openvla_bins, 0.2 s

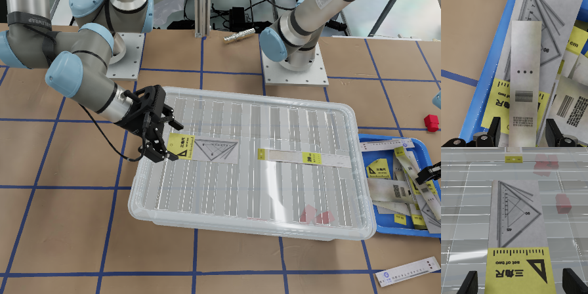R -108 -9 737, 61 43 67, -7 87 -50, 87. L 627 96 863, -3 49 87, -96 23 -16, 51. Camera 830, 6 -49 -87

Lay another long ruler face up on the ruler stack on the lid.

128 124 121 128 128 128 255 128 130 134 126 128 128 148
